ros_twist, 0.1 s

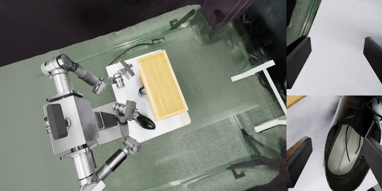R 370 -41 143, 34 -21 -92, -55 -84 -1, 48. L 449 347 163, 37 41 -83, 36 -89 -27, 48. Camera 403 -119 1358, 6 16 -99, 95 -33 1

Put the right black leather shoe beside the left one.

right_twist: {linear: {x: -0.002, y: 0.020, z: -0.008}, angular: {x: -0.04, y: -0.02, z: -0.22}}
right_gripper: {position: 0.048}
left_twist: {linear: {x: 0.000, y: 0.000, z: 0.000}, angular: {x: 0.00, y: 0.00, z: 0.00}}
left_gripper: {position: 0.048}
